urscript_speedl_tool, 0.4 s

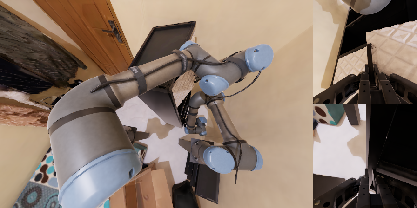R 240 1237 124, -57 82 -7, 1 9 100, 11. L 215 490 357, -21 86 47, -82 11 -57, 13. Camera 1598, -9 94 33, 100 10 0

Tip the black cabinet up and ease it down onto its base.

speedl(in_tool([-0.008, 0.005, 0.000, -0.03, 0.02, 0.00]), a=5) # right
rq_move(225) # right
speedl(in_tool([0.006, -0.006, 0.004, -0.04, -0.03, -0.03]), a=5) # left
rq_move(255) # left
